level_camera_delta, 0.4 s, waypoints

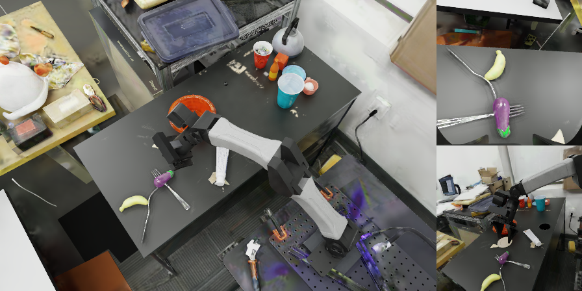R -148 960 437, -67 68 -30, -56 -19 81, 59. Camera 1071, 1 89 46, 100 -1 0

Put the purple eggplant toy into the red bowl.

R502512497497499498501
